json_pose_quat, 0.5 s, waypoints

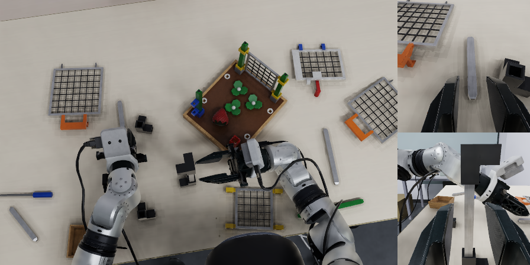R 255 39 101, -12 97 20, 99 12 0, 29. L 364 206 34, 86 7 -50, 8 -100 0, 26. Camera 81 62 938, 29 -2 -96, -8 -100 0
{"right": {"position": [0.255, 0.039, 0.101], "rotation": [0.580, -0.419, -0.473, -0.513], "gripper": 0.029}, "left": {"position": [0.364, 0.206, 0.034], "rotation": [0.022, -0.867, -0.035, -0.497], "gripper": 0.026}}

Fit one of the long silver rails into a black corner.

{"right": {"position": [0.252, 0.068, 0.108], "rotation": [0.579, -0.421, -0.471, -0.515], "gripper": 0.028}, "left": {"rotation": [0.023, -0.867, -0.035, -0.497], "gripper": 0.027}}
